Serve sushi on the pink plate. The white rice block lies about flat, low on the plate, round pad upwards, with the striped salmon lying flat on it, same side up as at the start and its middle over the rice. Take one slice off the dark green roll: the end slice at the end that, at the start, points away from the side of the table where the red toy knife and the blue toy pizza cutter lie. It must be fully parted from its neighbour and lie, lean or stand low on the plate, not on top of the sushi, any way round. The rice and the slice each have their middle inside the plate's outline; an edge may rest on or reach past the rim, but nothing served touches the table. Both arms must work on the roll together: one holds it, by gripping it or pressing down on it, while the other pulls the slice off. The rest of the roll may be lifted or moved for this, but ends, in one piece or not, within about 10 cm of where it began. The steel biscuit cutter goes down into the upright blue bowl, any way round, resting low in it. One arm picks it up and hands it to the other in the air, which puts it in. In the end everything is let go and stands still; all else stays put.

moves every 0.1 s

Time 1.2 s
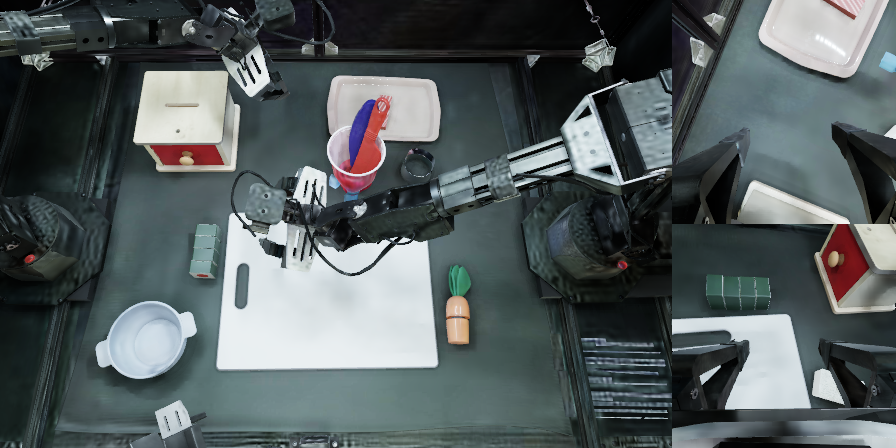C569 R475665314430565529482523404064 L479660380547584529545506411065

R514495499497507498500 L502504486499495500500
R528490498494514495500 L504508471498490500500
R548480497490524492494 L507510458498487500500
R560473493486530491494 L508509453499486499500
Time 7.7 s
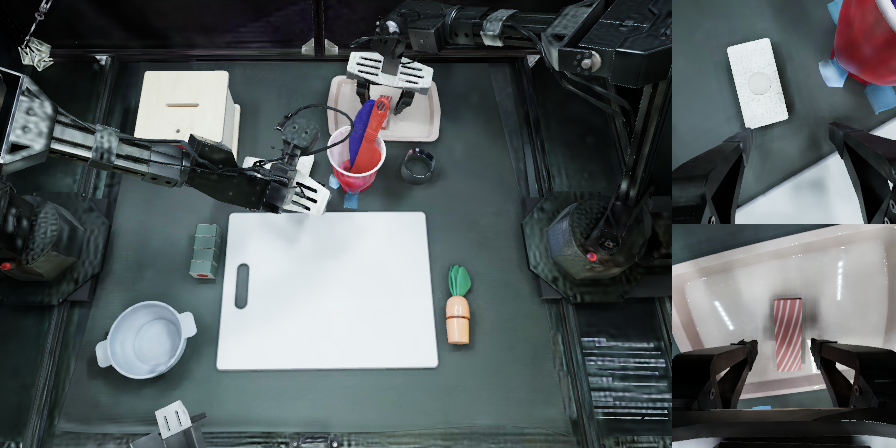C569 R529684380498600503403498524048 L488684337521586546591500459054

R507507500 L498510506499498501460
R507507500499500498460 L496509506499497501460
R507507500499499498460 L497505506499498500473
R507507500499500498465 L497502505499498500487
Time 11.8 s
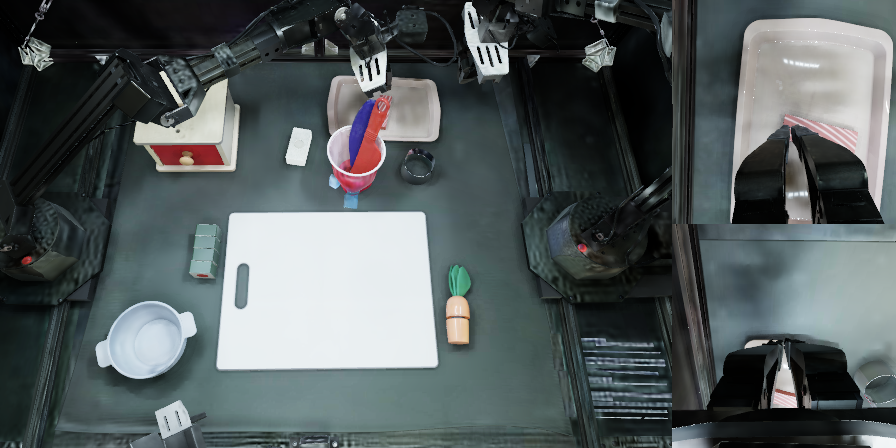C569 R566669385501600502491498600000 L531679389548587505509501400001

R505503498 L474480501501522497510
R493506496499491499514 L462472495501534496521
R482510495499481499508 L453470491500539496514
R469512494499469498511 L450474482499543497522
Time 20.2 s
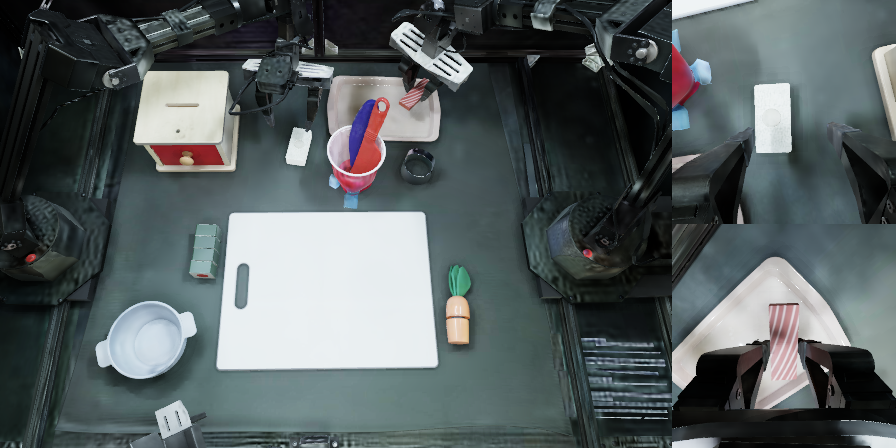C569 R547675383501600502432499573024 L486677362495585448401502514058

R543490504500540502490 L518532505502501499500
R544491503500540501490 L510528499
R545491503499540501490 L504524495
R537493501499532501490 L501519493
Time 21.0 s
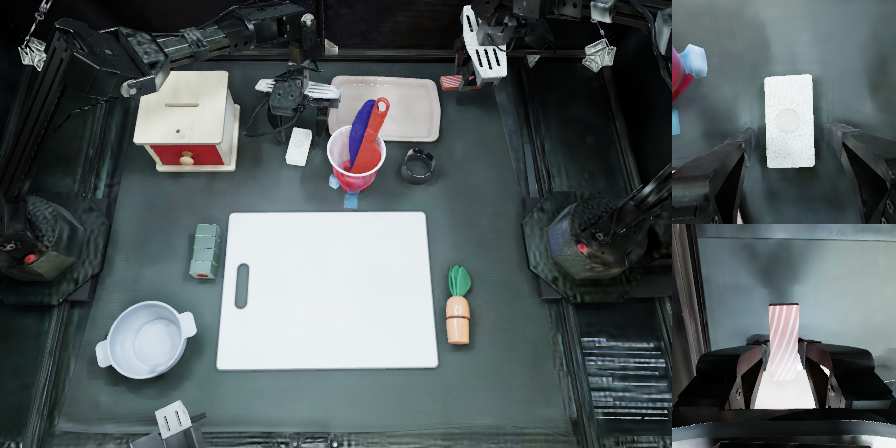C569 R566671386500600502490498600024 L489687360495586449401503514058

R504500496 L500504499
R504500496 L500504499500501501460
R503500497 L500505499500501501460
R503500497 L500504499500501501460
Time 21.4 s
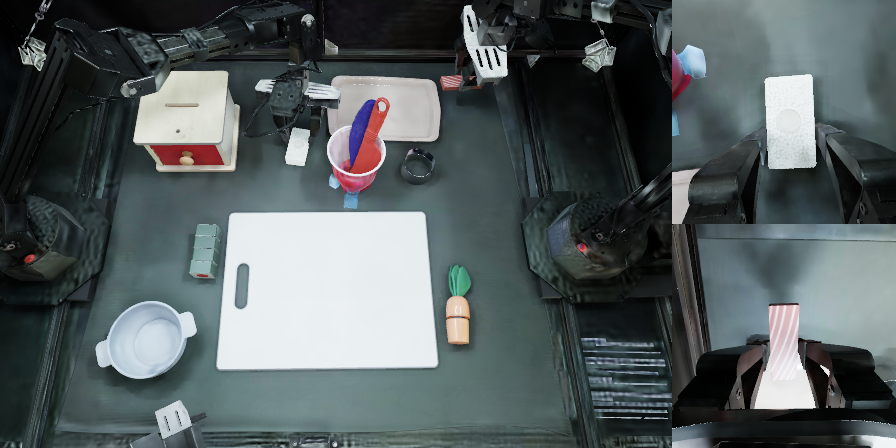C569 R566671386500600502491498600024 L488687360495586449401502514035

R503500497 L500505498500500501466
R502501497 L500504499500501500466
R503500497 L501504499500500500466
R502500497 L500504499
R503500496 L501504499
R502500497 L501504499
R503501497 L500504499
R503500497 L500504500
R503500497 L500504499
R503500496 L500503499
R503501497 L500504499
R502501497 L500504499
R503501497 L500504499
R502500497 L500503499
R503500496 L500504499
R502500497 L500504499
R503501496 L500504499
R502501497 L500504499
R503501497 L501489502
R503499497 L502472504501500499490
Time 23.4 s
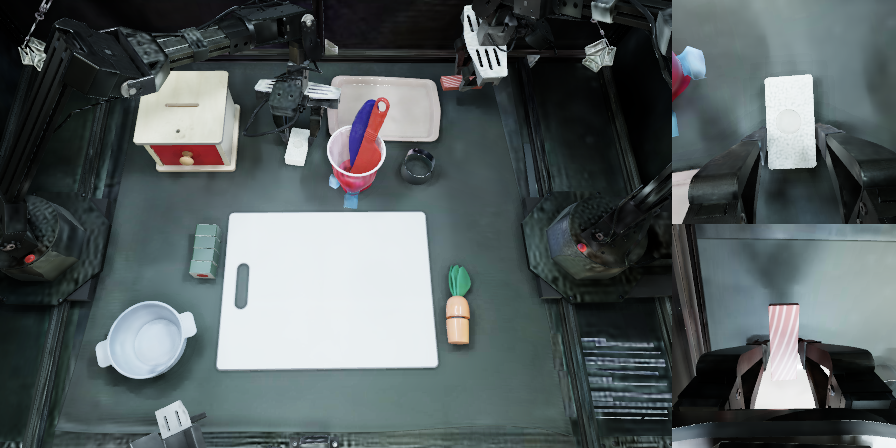C569 R566671386500600502491498600024 L488686360494586449401502514035

R503500497 L509462511501492498490
R503500497 L516458518502483498490
R502499497 L523473527501471499490
R503500496 L527487532500463499490
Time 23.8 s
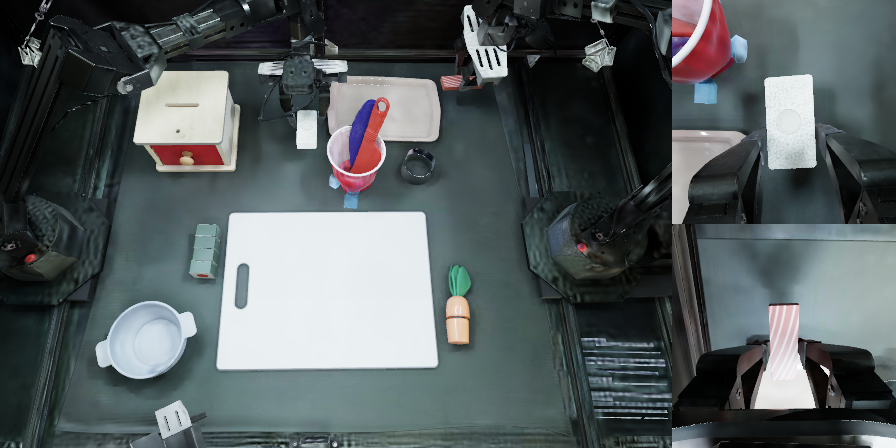C569 R566671386500600502491498600024 L494676365505586450400501490035

R502500497 L530497535499458498490
R502500497 L531502535499457498490
R502500497 L532502534500458498490
R503500497 L534502533500458498490
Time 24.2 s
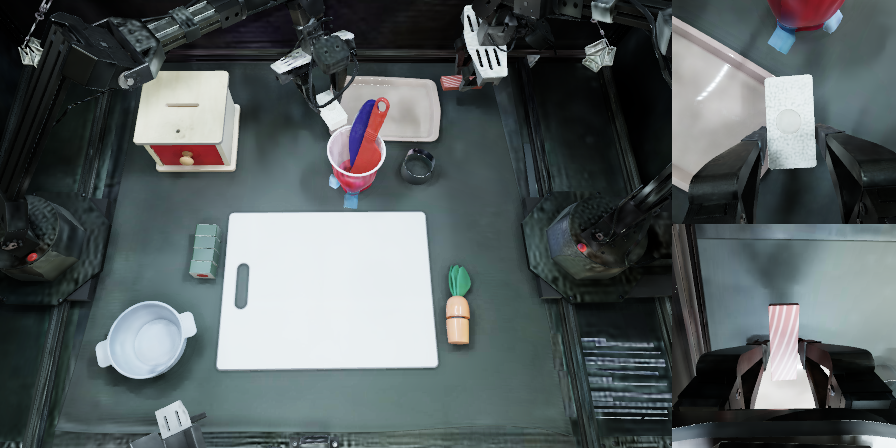C569 R566671385500600502491498600024 L504676376529586459419500441035

R503501497 L536504527500459498490
R502500498 L538504522500459498490
R502500498 L541503519500459498490
R501500498 L542504515500460498490
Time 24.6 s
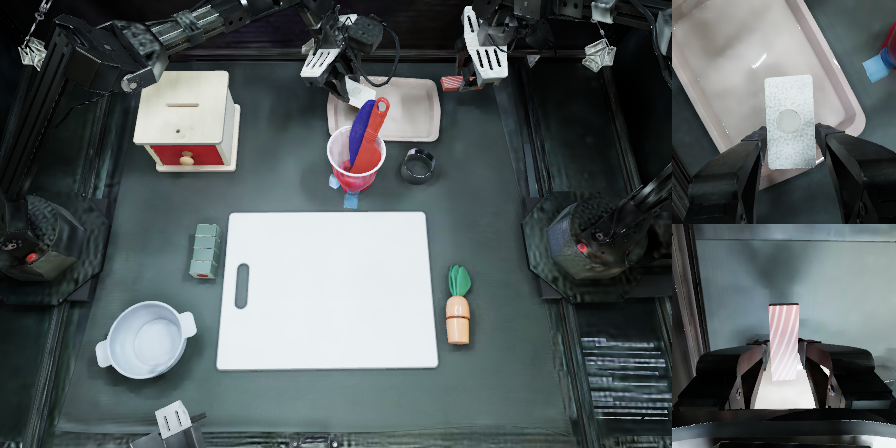C569 R567671385500600502491498600024 L516677385546586479461499408035

R502500498 L544503512501461497490
R502499498 L543502514502461497490
R502500498 L536501511502469497490
R502499499 L529498509502477497490
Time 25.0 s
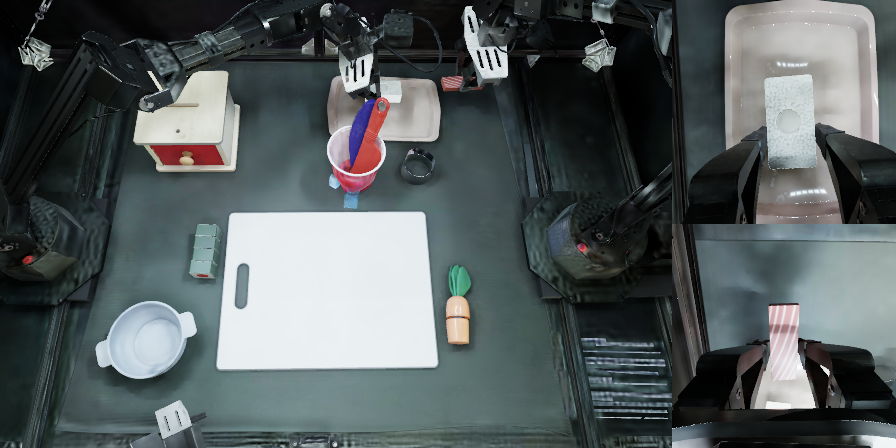C569 R567671385500600502491498600024 L528679388551586501505498400035

L517498508503488498490
L509497507503496498490
R501500498 L505496507503499498490
L504497506
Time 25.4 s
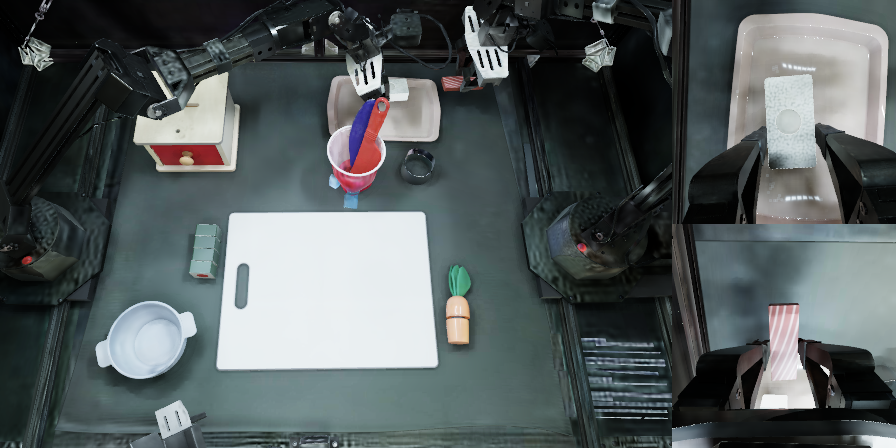C569 R567671385500600502491498600024 L530680388551586505511500401035

L503497505
L504495505
L503497505
L503496504
L503497504
L503497505
L503497504
L503497504
L503497505
L503497506
L503497504
L503496505
L502508504501499499490
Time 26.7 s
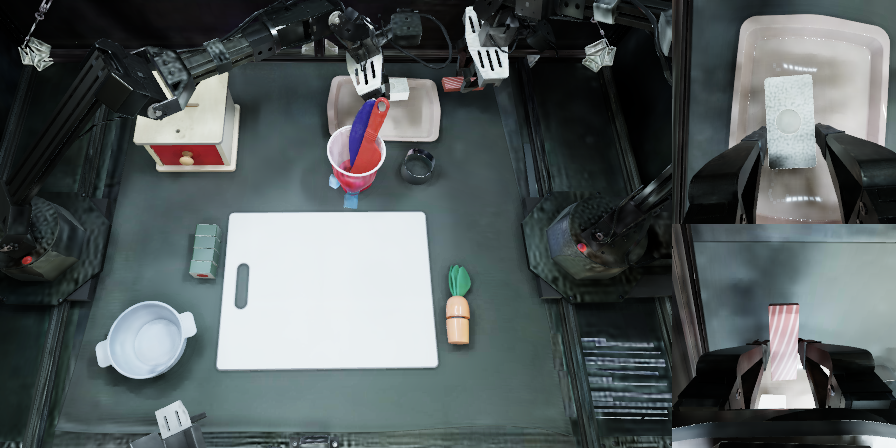C569 R567671385500600502492498600024 L530679389551586506512500401035

L502522504
L502524504
L501523503
L501512503
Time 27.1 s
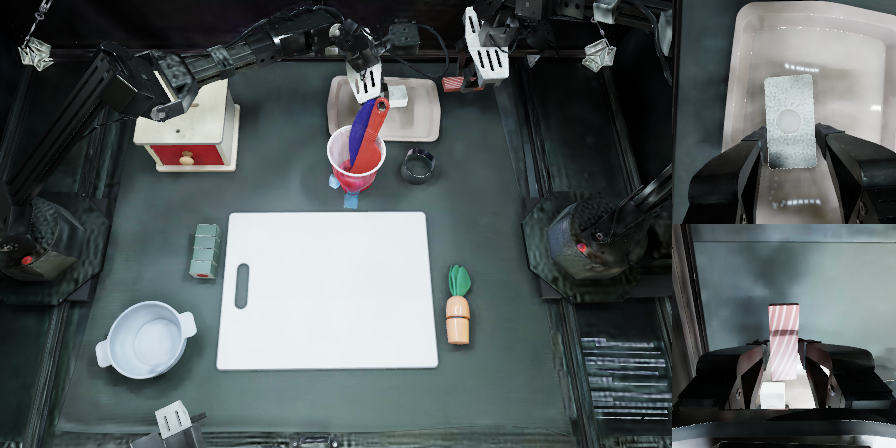C569 R567671385500600501492499600024 L530686389551586506512500401035

L501507503
L501504503501500500514
L500505502501500501512
L501503503501500500510
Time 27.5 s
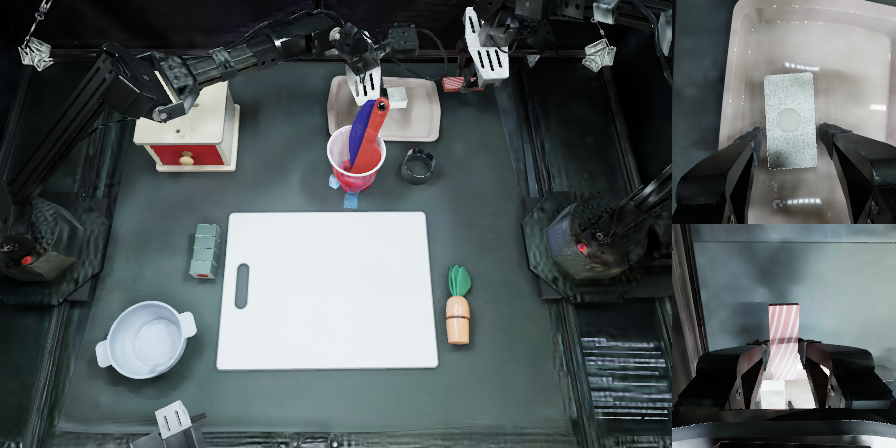C569 R567671385500600501492499600024 L530688389551586506512500401045

L502499502
L502497502
L503496503
L502497503
L502497502
L500479502
L498460505502499498500
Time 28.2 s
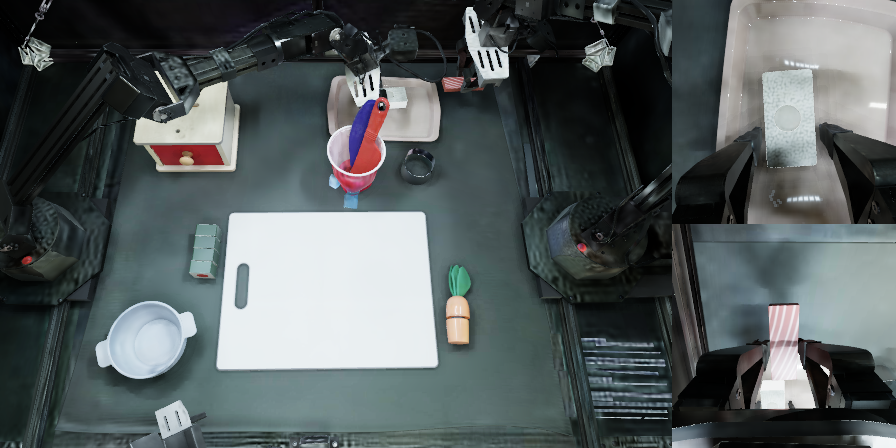C569 R567671385500600501492499600024 L529688388550587505512499401045

R485502501501499500490 L487454505502499495500
R471504502 L478452507503498492500
R456504503 L467462507503498491500
R449504504501497500490 L460470507503497491500
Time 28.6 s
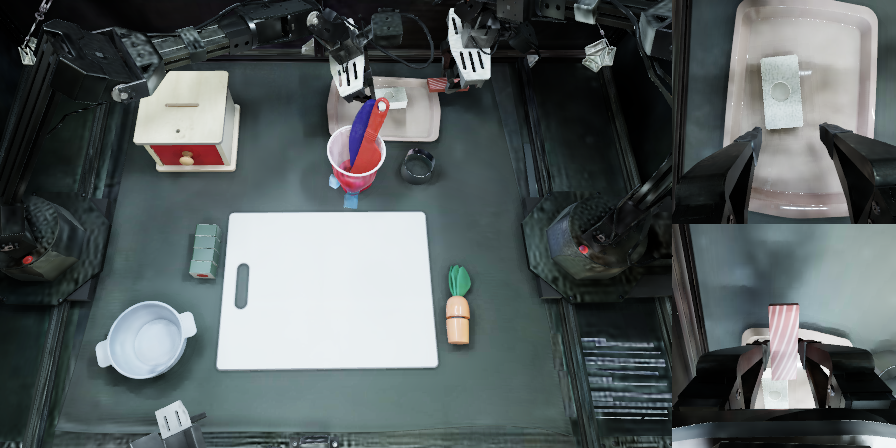C569 R558672385500600502492498600024 L521677387555583506511500401045

R449504504 L455475504502497490500
R450504503 L452478501502497490500
R451503504 L450479499501497489500
R450503504 L447483498501497490500
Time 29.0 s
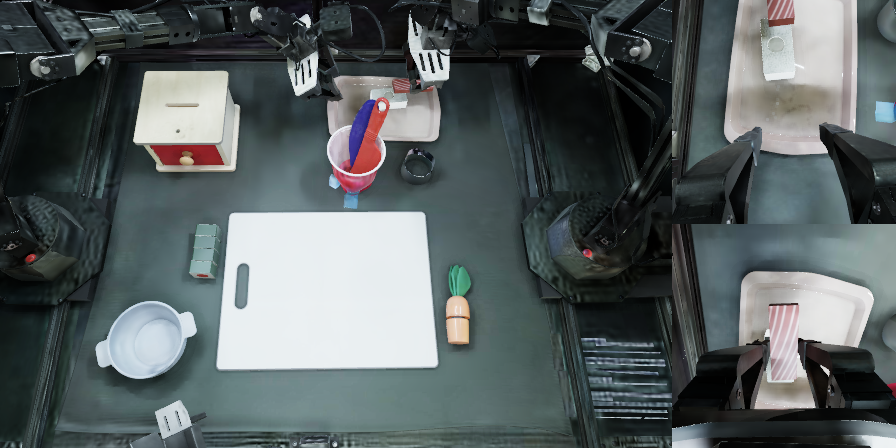C569 R541674386500600502491498600024 L505671385564577507511501401045

R460501503 L448484499500497490500
R469501502 L450485498500497490500
R482499502 L461489499499497492500
R491499502 L471492499499497494500
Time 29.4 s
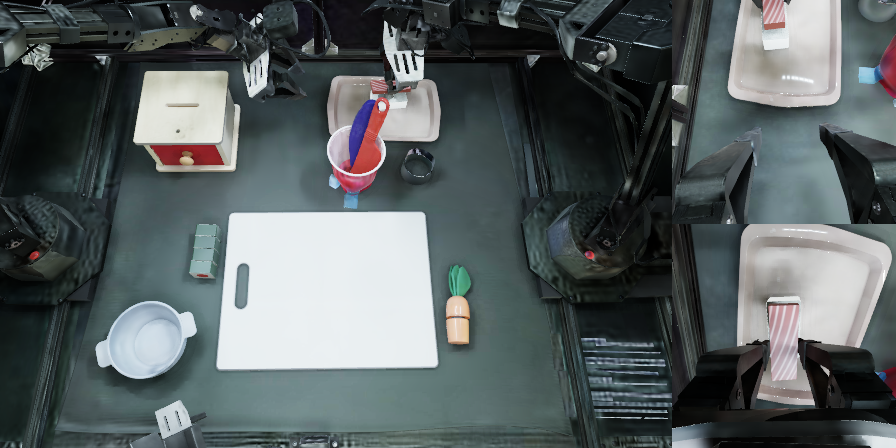C569 R533675386501600502490498600024 L490667383571570508511500401045

R495498502 L485496500499498497500
R495498502 L493498502
R495498501 L497500502
R496499501 L497500503
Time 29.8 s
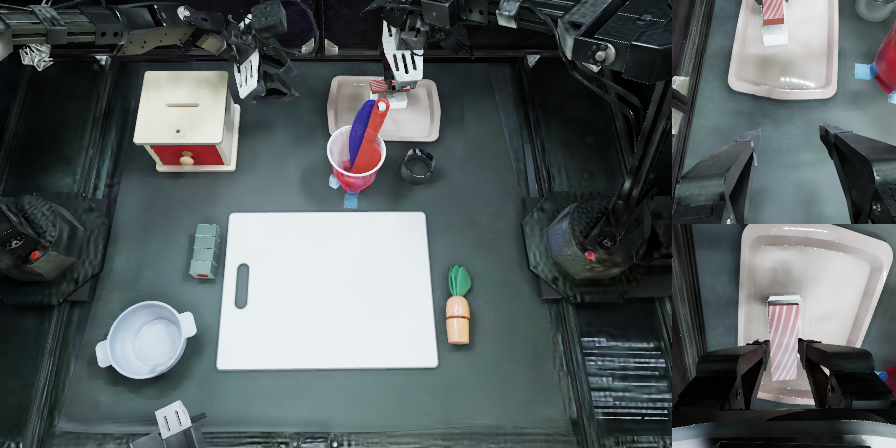C569 R532675386501600502490498600024 L487667382572569509513499401045

R497499501 L498499503
R496498501 L498499503
R496498501 L498499503
R496498501 L498499503
R496498502 L498499504
R496498501 L498499503
R496498501 L498500503
R497498501 L498499503
R496498501 L498500503
R496498501 L498499503
R496498501 L498499503
R496498501 L498499504
R496497502 L499499504
R496498501 L499499504
R496498501 L499500503
R495498501
R496498501 L499500502
R496498501
R496498501 L500498502
R496498502
R496498501 L499500502
R496498501 L500498502
R496498501 L499500502
R497498501 L499500502
R496498501 L500499503
R496498501 L500498502
R496497502 L500499502
R496498501 L500499502
R496498501
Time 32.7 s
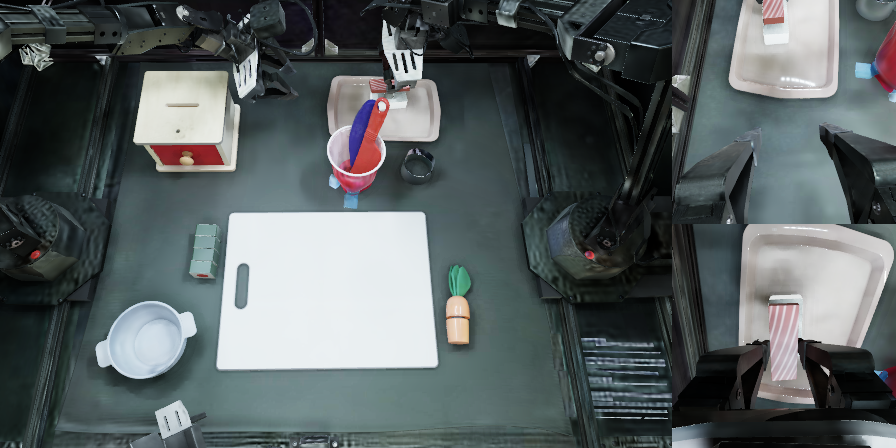C569 R532675387500600502490498600024 L487667382572569509513499401045

R497498501
hold
L499500502
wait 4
R504508498
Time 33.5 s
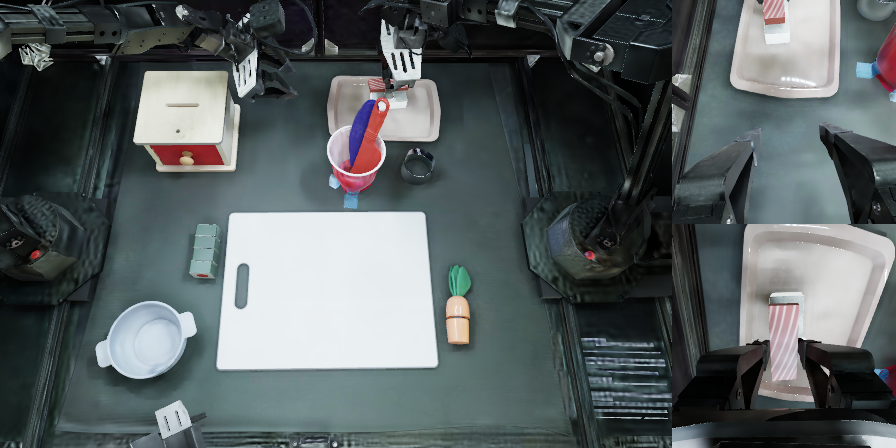C569 R531674387500600503490498599024 L487667382572569509513499401045

R508515498
R509518497
R509518498
R507515499
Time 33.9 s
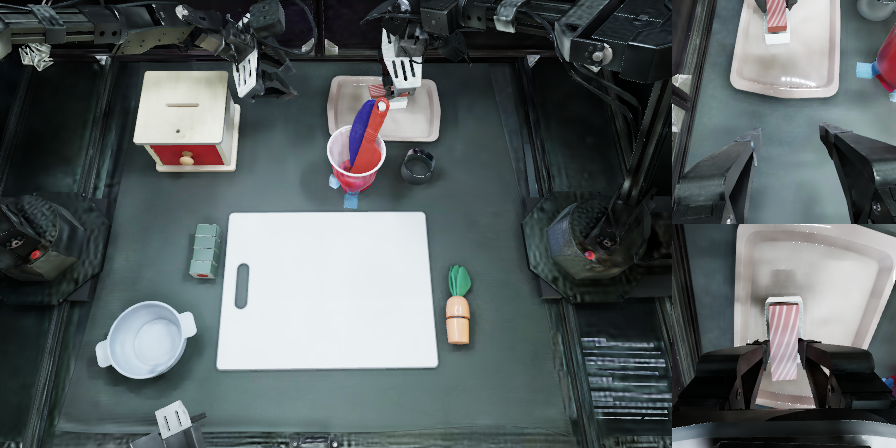C569 R532679386500600503490497599024 L487667383572569509513499401045

R507515499
R506511499
R506507500
R507506500499500498515
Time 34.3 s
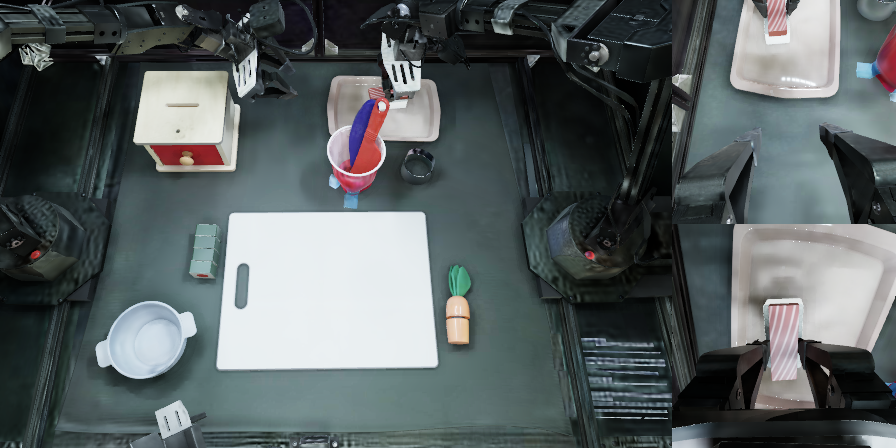C569 R532681386500600503490497599025 L487667383572569509513499401045

R506506500499500498515
R506505499499500499513
R506503501
R505503500
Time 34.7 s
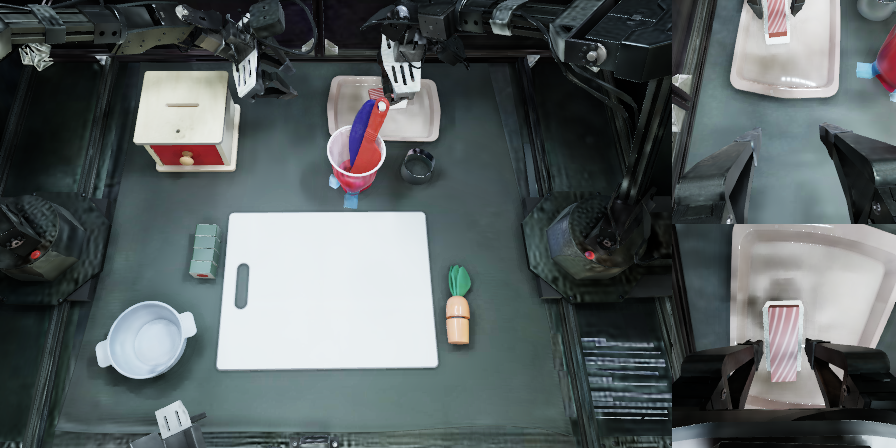C569 R533681386500600503490497599038 L487667383572569509513499401045

R505503499
R504502499
R505503499
R505503499
R505484499501498500500
R505465499503495500500
R512464492507480497500
R520472486511467495500
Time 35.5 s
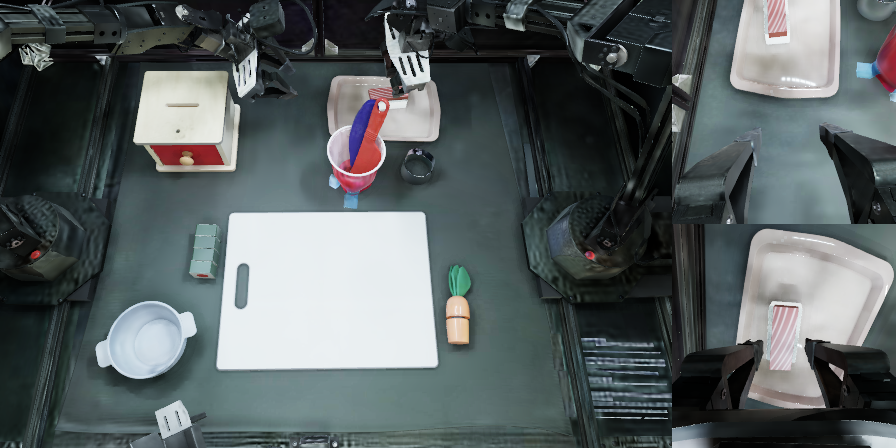C569 R535673385502600508474493596038 L487667383572569509513499401045

R524485479513459492500
R526490479514457492500
R527493480514457492500
R527494481514457492500
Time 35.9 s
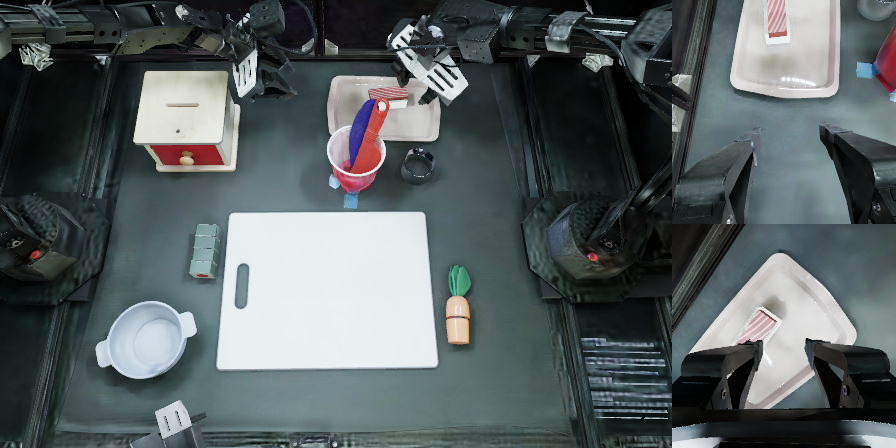C569 R544670379502597526428483567038 L487667383572569509513499401045

R526495479514456492500
R526496479514456492500
R525497478514456493500
R523497477514456494500
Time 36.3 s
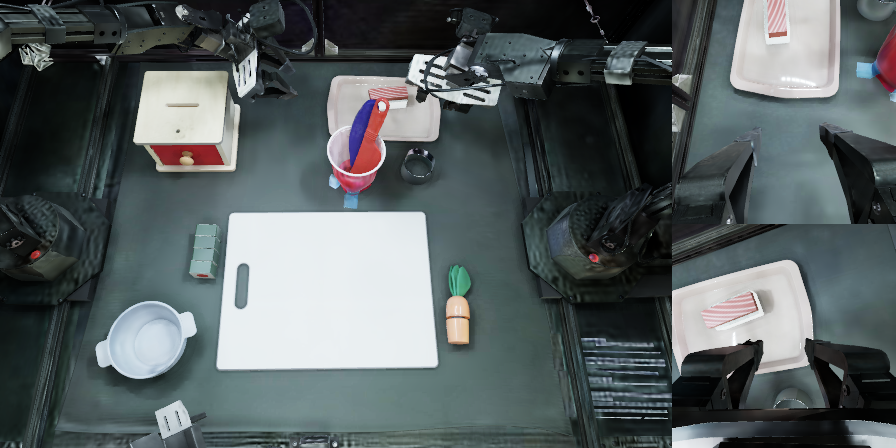C569 R551667373491591541403483516038 L487667383572569509513499401045

R521498477514456495500
R520498477514457496500
R517500478512462498500
R515500480510466500500
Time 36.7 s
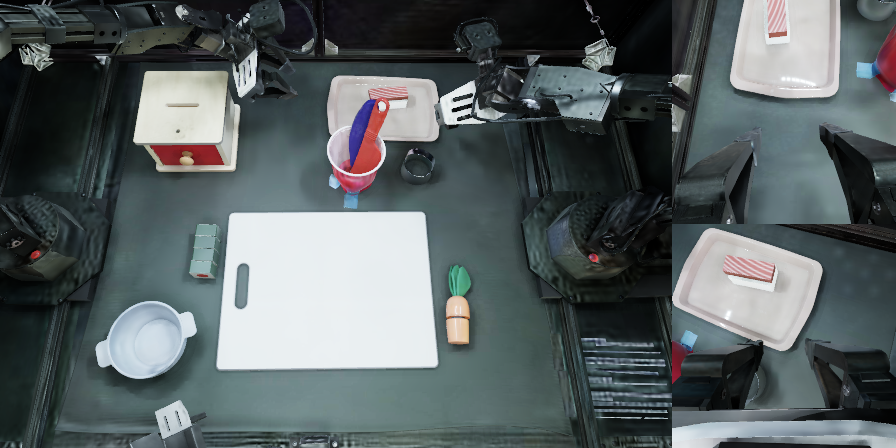C569 R556664365470584546409490460038 L487667383572569509513499401045

R513501482508470500500
R511503482507474501500
R508504483505479502500
R506504485503483503500
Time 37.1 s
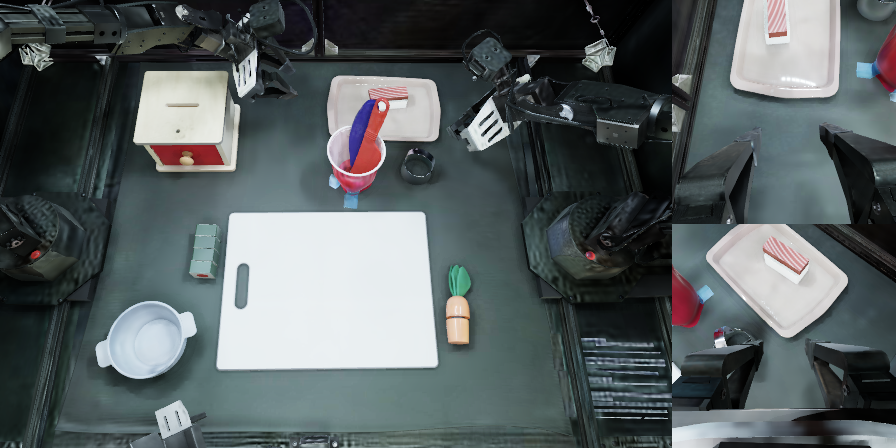C569 R558663359454579542430497429038 L487667383572569509513499401045

R506504486502484503500
R506505486501485503500
R504505483500483504500
R502506480500481505500
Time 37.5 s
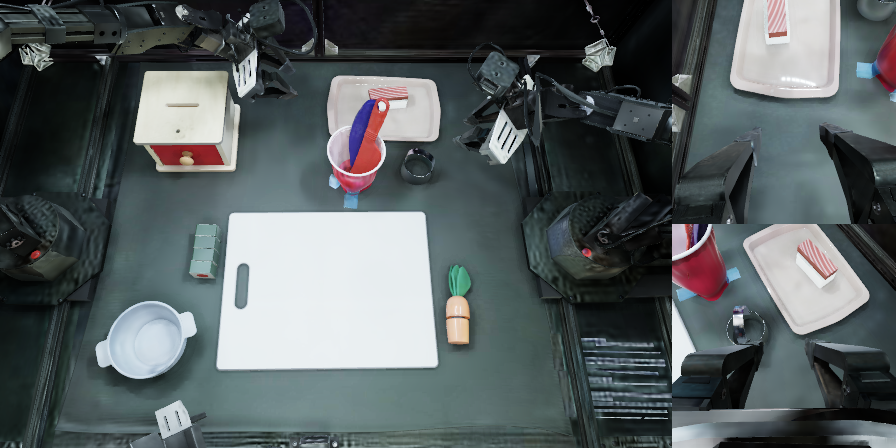C569 R559662354442575533452501412038 L487667383572569509513499401045

R501505480499481506500
R500505480499481506500
R500505480498482505500
R499505480498483505500
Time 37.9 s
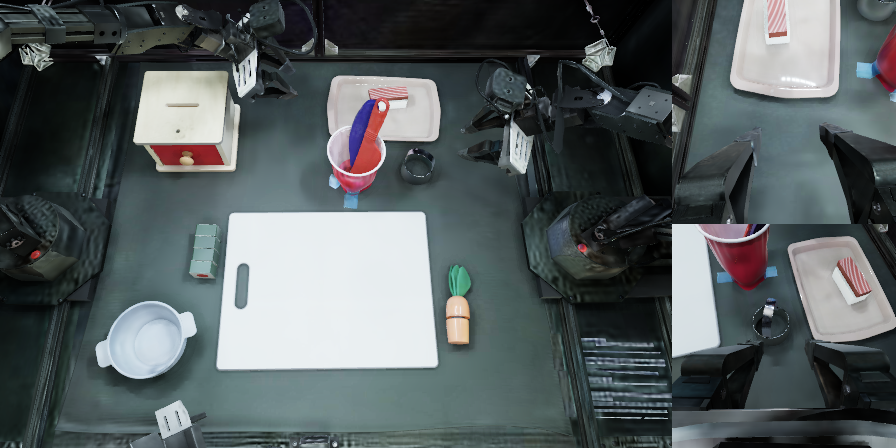C569 R558662348431570518478504403038 L487667383572569509513499401045

R500506487497490503500
R501507492495497502500
R502508496496501500500
R502508497496502500500
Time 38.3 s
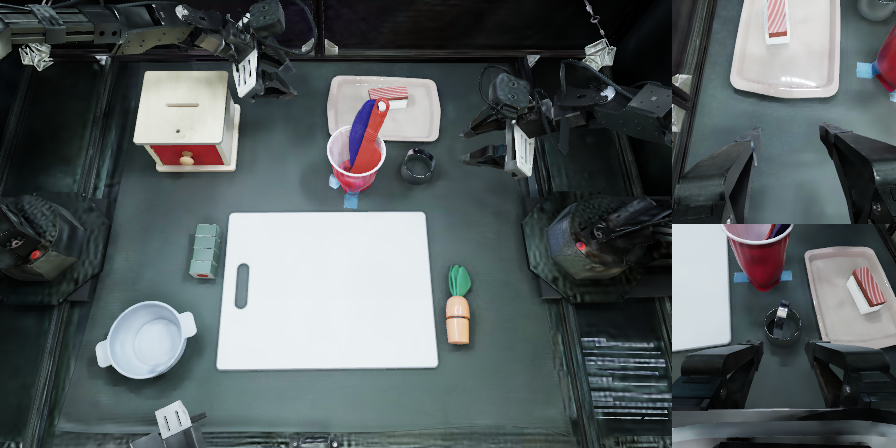C569 R557661346428569513484503401038 L487667383572569509513499401045

R502508497496502499500
R502508497496502499500
R503508498497502499500
R502507497497501500500
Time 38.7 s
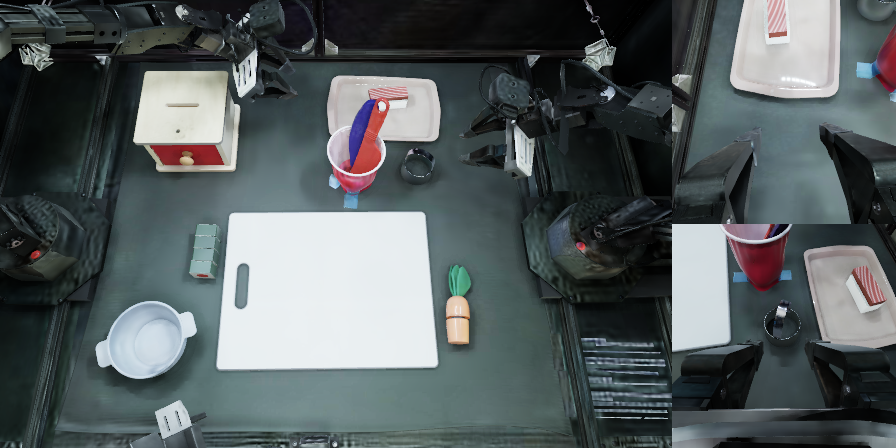C569 R558662346428569513484503401038 L487667383572569509513499401045

R502507497497501500500
R502508497496502499500
R502508497497501499500
R503508497497501499500
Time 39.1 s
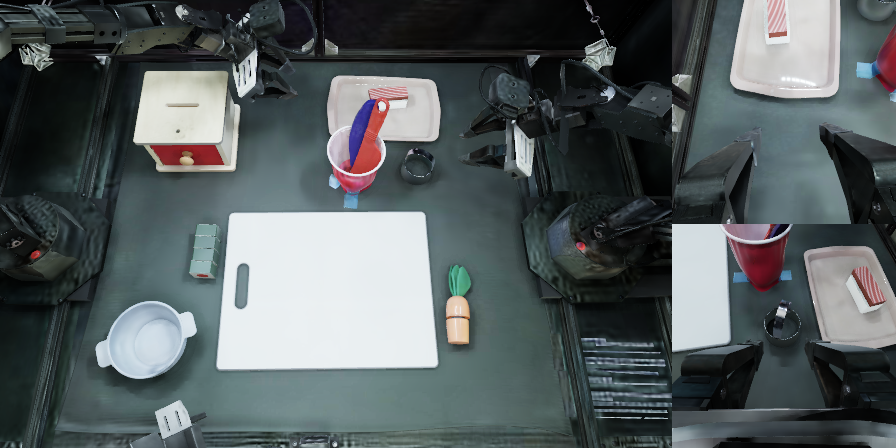C569 R557662346428569513484503401038 L487667383572569509513499401045

R502507497497501500500
R503508497496502499500
R502507497496502499500
R502508497497501499500
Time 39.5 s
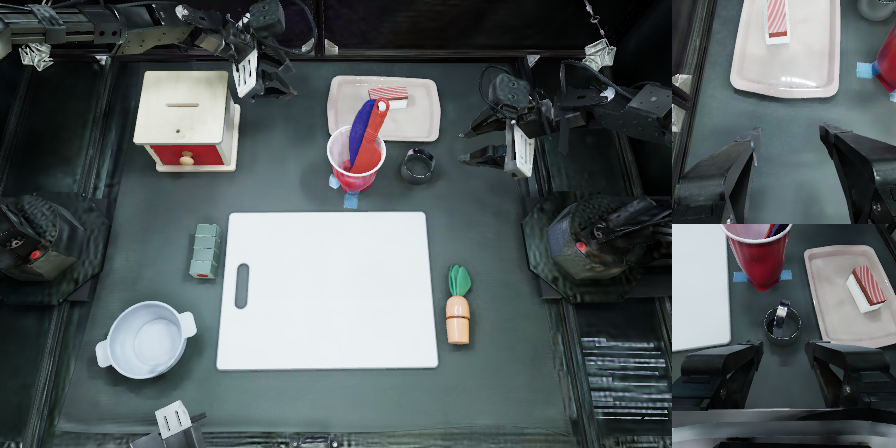C569 R558662346429569513484502401038 L487667383572569509513499401045

R502507498497501499500
R502506498497501500500
R502507498497501500500
R502507498497502500500
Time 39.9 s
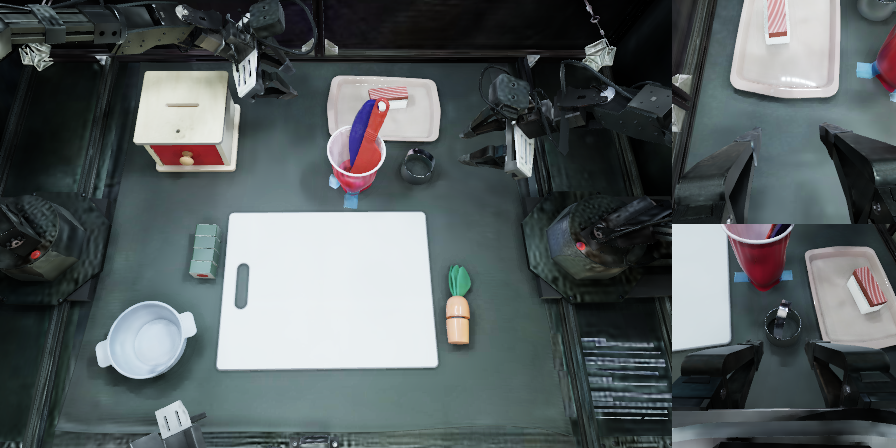C569 R557662346428568513485503401038 L487667383572569509513499401045

R502507498496502499500
R502507497496502499500
R502507497497501499500
R502507499497502500500
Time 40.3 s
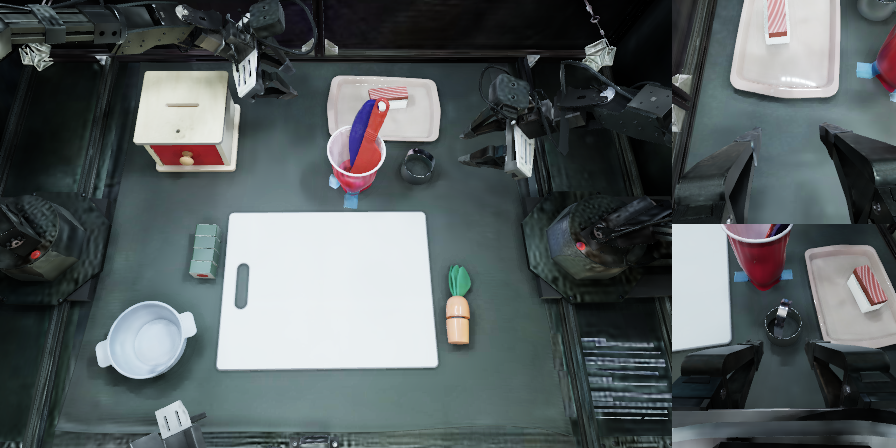C569 R558662346428569513484502401038 L487667383572569509513499401045

R502506498497501500500
R493515498497501500500
R484524499497501500500
R480528499497501500500
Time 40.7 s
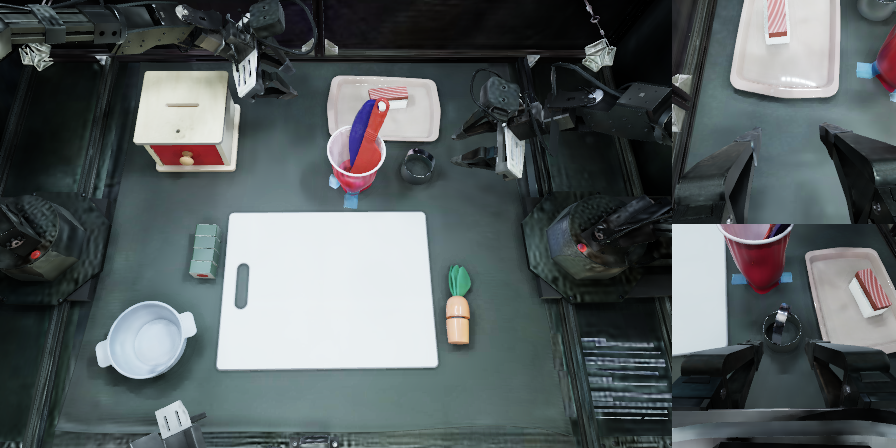C569 R554665346428568513485503401038 L487667383572569509513499401045

R480528499496502500500
R484524501496503500500
R486521500497502499500
R489516501497502500500
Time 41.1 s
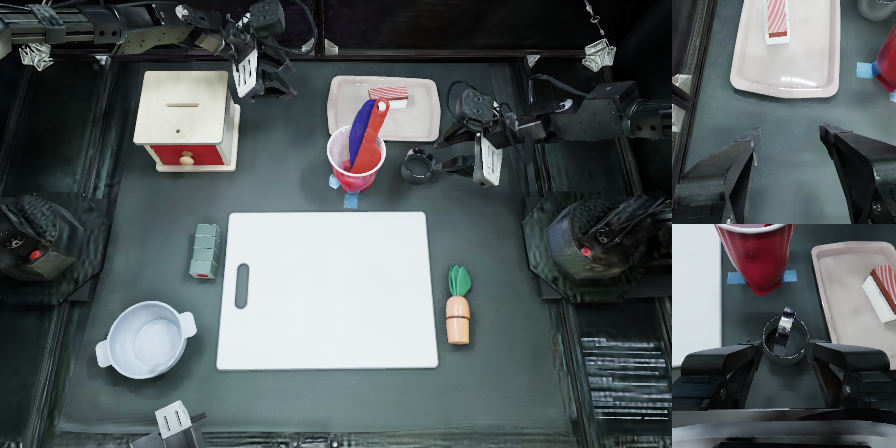C569 R548672347428568512485502401038 L487667383572569509513499401045

R489513502498502500500
R494509502
R498506500
R500505500498501500461
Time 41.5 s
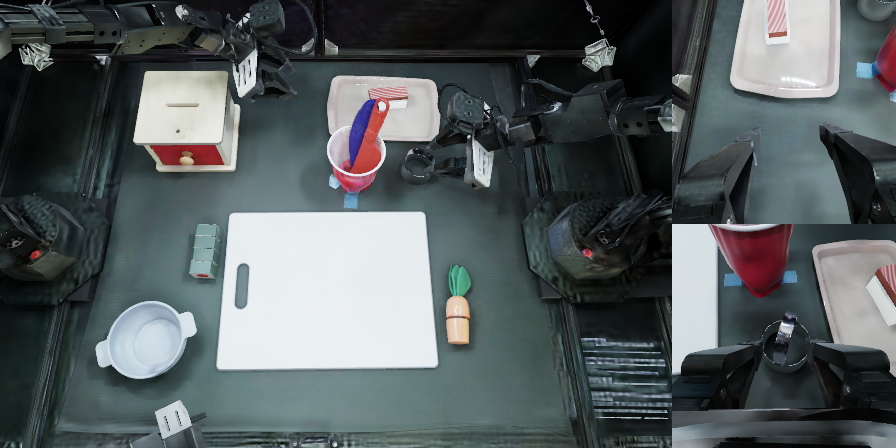C569 R546674347428568512484501401031 L487667383572569509513499401045

R500505500498501499461
R500504500498501499476
R500503501499501500490
R500503500499501500490
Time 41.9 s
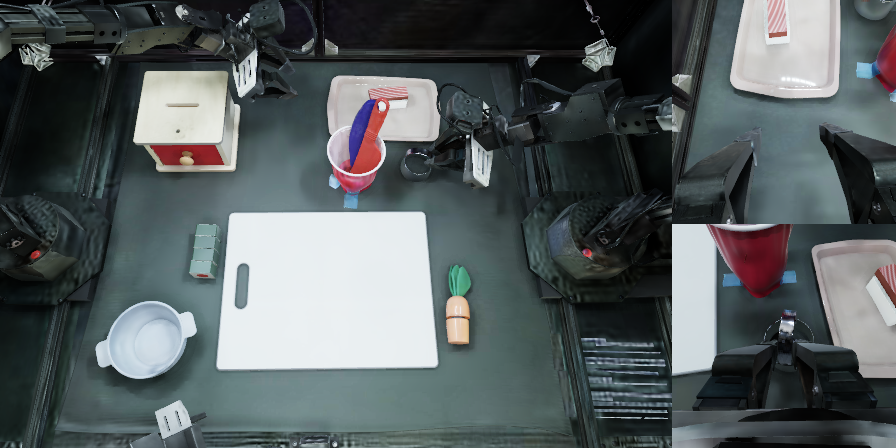C569 R545674347428568512484501401010 L487667383572569509513499401045

R501504499498501500490
R501505498
R501504499
R502504499
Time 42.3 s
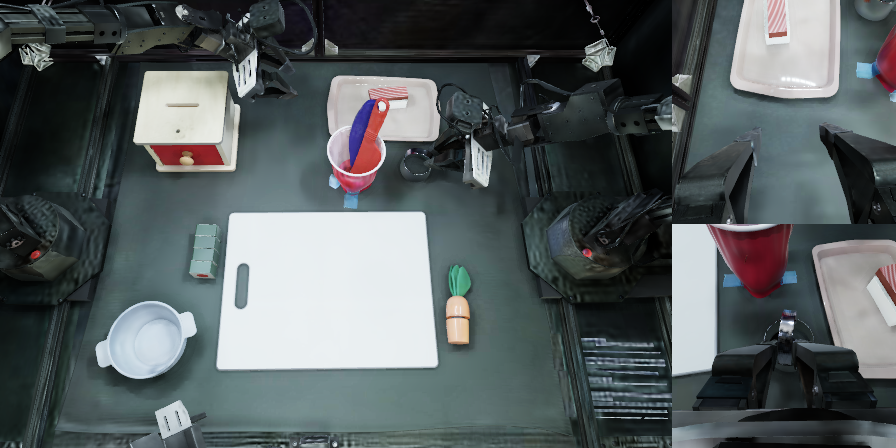C569 R545674347428568512484501401010 L487666383572569509513499401045

R501503499
R501503500
R502504500
R502503500
R502503500
R501503499
R501503500
R502503500
R501502500
R502503500
R501503499
R503487497 L500491486
R504472495499501499490 L500481472500499500500
R494468478502496500490 L497470453500499501500
R483474459503492499490 L496463441500499501500
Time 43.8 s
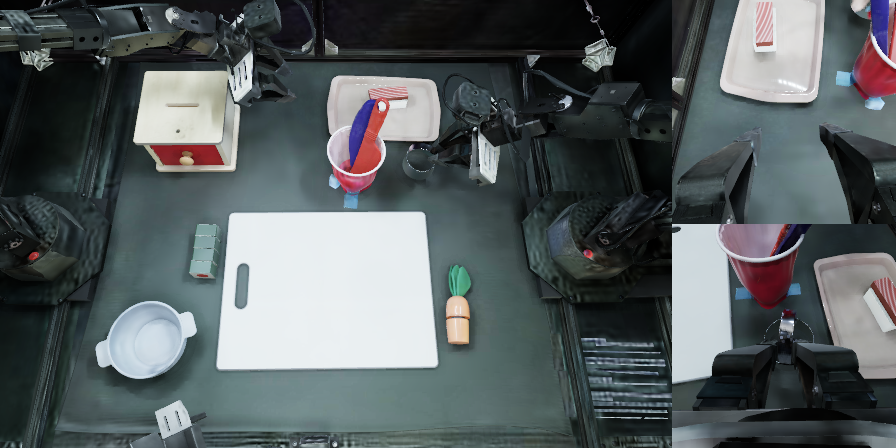C569 R544665342427568511484499401010 L486658374572568511517498401045

R472479446502489499490 L493462437501499501495
R468480445502489500490 L492463436501498501495
R461478453503489500490 L492467434502499501495
R456476460503489500490 L492469432502500502500
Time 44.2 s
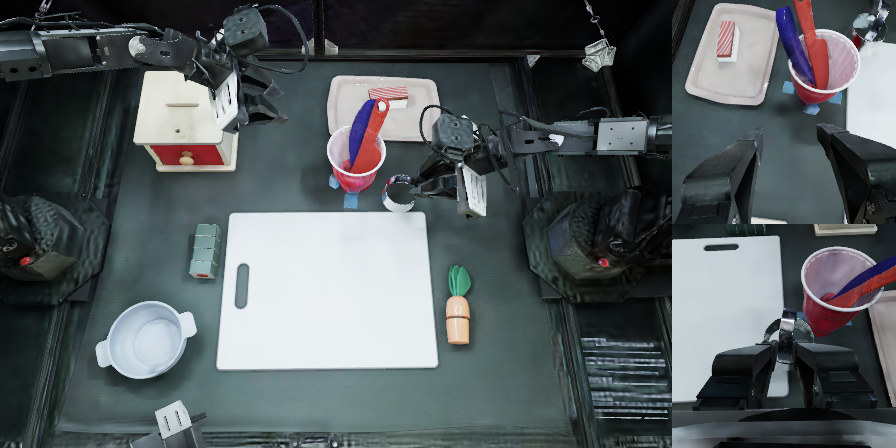C569 R532657323426568502497500400010 L484643351572568513522496402041

R450474467503489500490 L491473430502500502500
R447475473502489500490 L490478429503501503500
R444473478502489500490 L491480428504501502500
R443473481501490500490 L492481427504501502500
